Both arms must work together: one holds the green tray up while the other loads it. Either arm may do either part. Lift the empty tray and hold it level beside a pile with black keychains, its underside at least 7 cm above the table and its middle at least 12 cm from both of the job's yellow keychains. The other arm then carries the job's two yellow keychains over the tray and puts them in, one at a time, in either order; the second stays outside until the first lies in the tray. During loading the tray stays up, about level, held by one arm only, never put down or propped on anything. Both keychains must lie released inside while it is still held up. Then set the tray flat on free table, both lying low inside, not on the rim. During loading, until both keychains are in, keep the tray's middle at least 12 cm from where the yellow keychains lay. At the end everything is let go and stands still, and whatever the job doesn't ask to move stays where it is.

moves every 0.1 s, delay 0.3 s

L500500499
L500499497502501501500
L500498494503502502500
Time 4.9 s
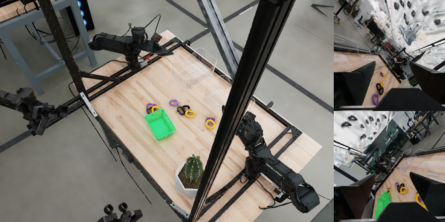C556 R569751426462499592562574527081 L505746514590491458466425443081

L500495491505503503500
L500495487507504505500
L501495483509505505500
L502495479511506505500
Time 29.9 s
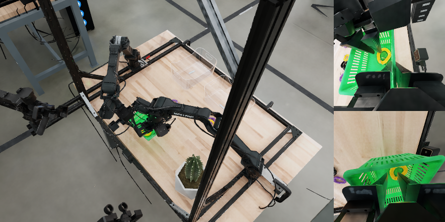C556 R478779414474596513423487438022 L462776412556575464427523435005

R500484500500500501500
R500468500
R502461505501503506500
R504464509501506509500
R503480508501505506500
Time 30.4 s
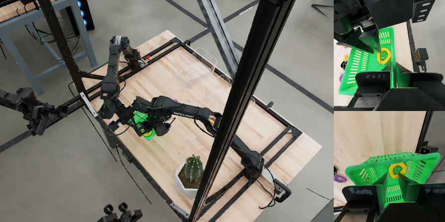C556 R477776414473595513423487438022 L462776412556575464427523435005

R502493503
hold
hold
hold
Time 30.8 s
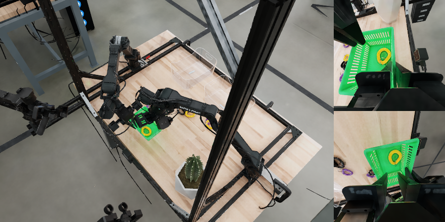C556 R479764417466593516421481442022 L462776412556575464427523435005

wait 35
R507495509498506503500
R516490518497514505500
R521492524495518504500
R521499523493518503500
R522504521492518501500
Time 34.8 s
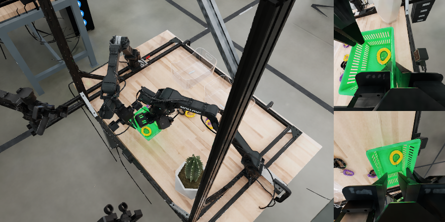C556 R481764418466593517418480446023 L462776412556575464427523435005

R522505521492519501500
R522505519493519501500
R522506519493518501500
R522507518492518501500
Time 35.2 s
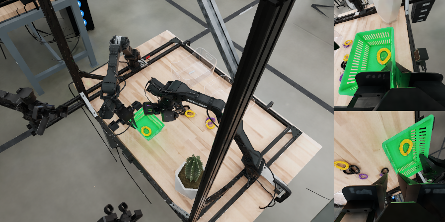C556 R489763427468593518408473471023 L462776412556575464427523435005

R522507517492518501500
R522509515492518501500
R522509515493518501500
R521508514493519500500
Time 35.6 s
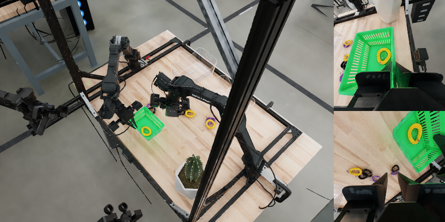C556 R498766434471594517404471498023 L462776412556575464427523435005

R521507513493519500500
R521509512492518501500
R521510511492518501500
R520509511493519501500
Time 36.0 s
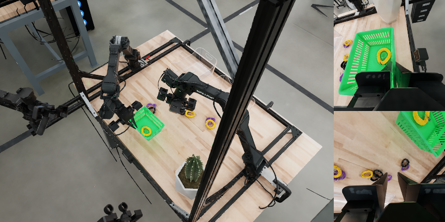C556 R507769440475596515408472526023 L462776412556575464427523435005

R520509509493519501500
R519510509493518501500
R519511508493518500500
R518511507493519500500
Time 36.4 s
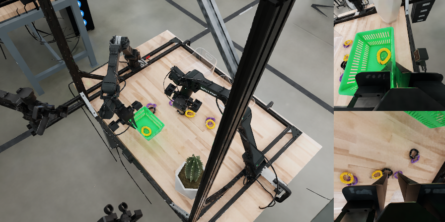C556 R515773444478597511418476552023 L462776412556575464427523435005

R517512506493519501500
R517512506493519501500
R517513506493519501500
R515513504493518501500
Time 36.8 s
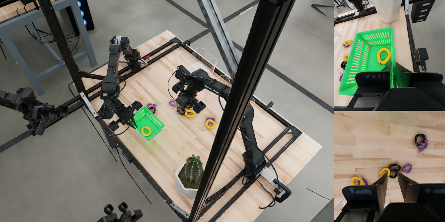C556 R523777446481598508434481573023 L462776412556575464427523435005

R514514503493518501500
R511515502494517501500
R509514501495516501500
R506511501496512501500
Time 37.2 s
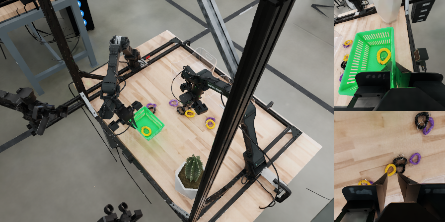C556 R529782448482598504456488589023 L462776412556575464427523435005

R504509500497509501500
R501507500497507501500
R501506500498506501500
R501505500498506501500
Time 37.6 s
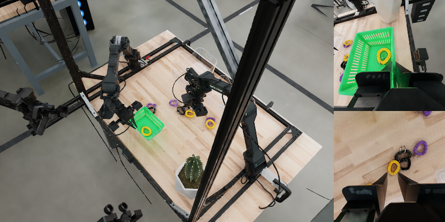C556 R532788448481598501474494596023 L462776412556575464427523435005

R501505500499505500500
R500504499499504501500
R501505500499504501500
R501504500499504500500
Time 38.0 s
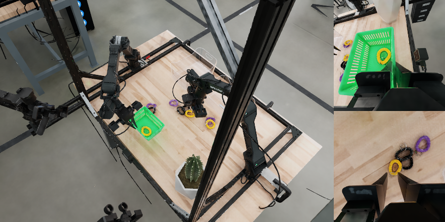C556 R533790448481598500482496598023 L462776412556575464427523435005

hold
hold
hold
hold
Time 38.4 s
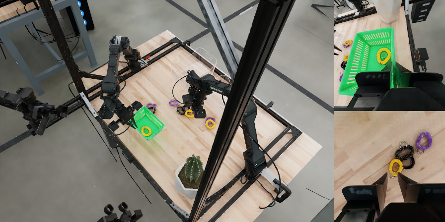C556 R533792448480598500487497599023 L462776412556575464427523435005

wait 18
R498513499
R495526497
R495531498
R496527500
R497516500
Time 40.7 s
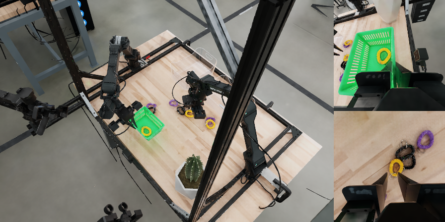C556 R533795448481598500488498599023 L462776412556575464427523435005

R499508500
R499502500500501501478
R500500501500501501478
R500500500500500500489
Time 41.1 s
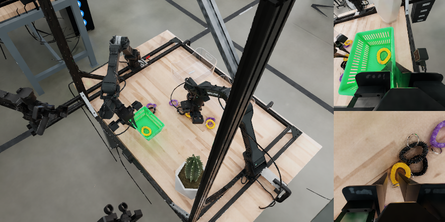C556 R532804447481598500487498599023 L462776412556575464427523435005

R500501500500500500493
R500501500500500500493
R500500500500500500493
R500480500
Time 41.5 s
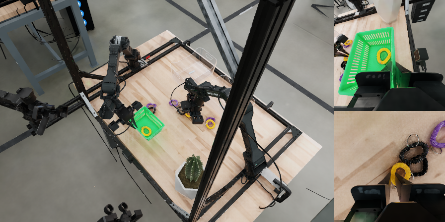C556 R531804447480598500488497599008 L462776412556575464427523435005

R501459499
R490448500501503501493
R481452499502505501493
R484472500502504501493
R495490500
hold
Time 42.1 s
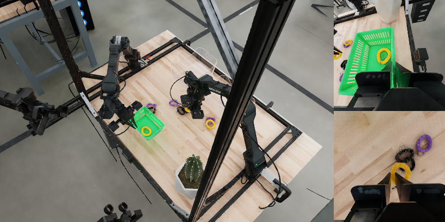C556 R529790447480598501490497599008 L462776412556575464427523435005

hold
hold
hold
hold
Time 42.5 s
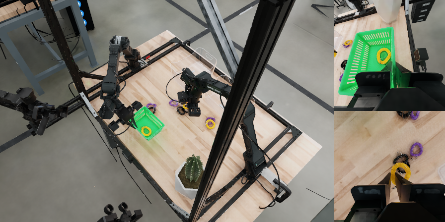C556 R527785447480598503493496600008 L462776412556575464427523435005

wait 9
R492479499501499501493
R482457498
R476458495503498502493
R475471492503498503493
R473481490503498503493
R473482488503498503493
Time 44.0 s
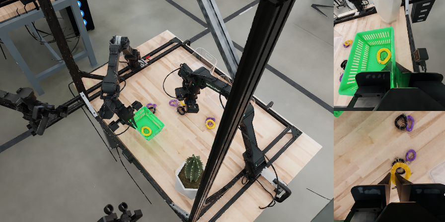C556 R522775447478597504491494599008 L462776412556575464427523435005

R471486485502498503493
R471488485502498504493
R471490484502498504493
R472492483502498504493
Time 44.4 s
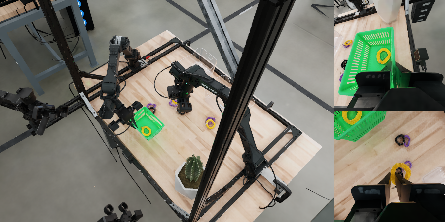C556 R511767443474596508489489599008 L462776412556575464427523435005

R471494481502498503493
R471495481502498503493
R472498480501498503493
R472499479501498504493
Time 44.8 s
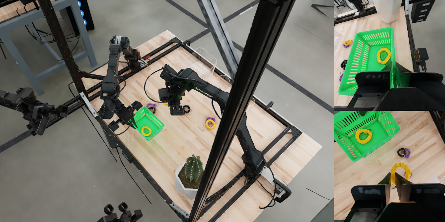C556 R499763436469595510486486598008 L462776412556575464427523435005

R473502479501498503493
R473503478501498503493
R475508478500498502493
R476511478499498502493
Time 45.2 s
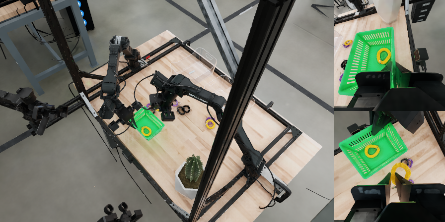C556 R488762428465593511484483597008 L462776412556575464427523435005

R482519482498498499493
R487525486498499497493
R494528494
R497528499
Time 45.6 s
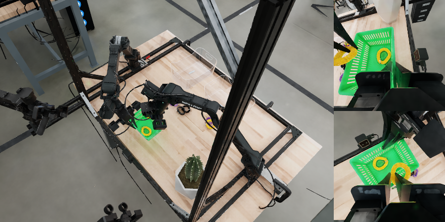C556 R478766419463592509481483597008 L462776412556575464427523435005

R499519501
R500510500
R500503500500500500516
R500501500500500500516
